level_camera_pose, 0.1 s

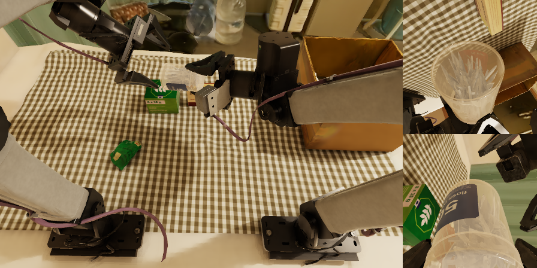R -20 353 370, -91 20 35, -13 -97 21, 60. L -94 321 380, 69 72 10, 29 -39 88, 89. Camera 548, -1 85 53, 100 1 0
R495588343409520535487403521060 L476580345569572510529461588089

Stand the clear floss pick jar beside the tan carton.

R502592344414533538480408533055 L468577345558579517547450573089
